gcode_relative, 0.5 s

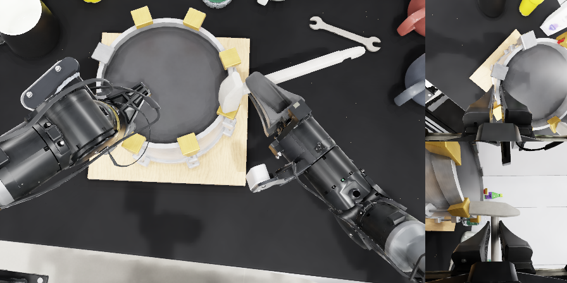R 321 -65 186, 72 69 0, 0 0 100, 16. L 266 129 136, 26 5 -96, 71 -69 15, 9. Camera 101 -26 800, 22 2 -97, 8 -100 0

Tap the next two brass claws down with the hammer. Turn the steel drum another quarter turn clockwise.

T1 G91 G1 X10.6 Y-33.8 Z30.1 A5.0 B17.1 C-7.3 S0.0
T2 G91 G1 X0.0 Y0.0 Z0.0 A0.0 B0.0 C0.0 S0.0
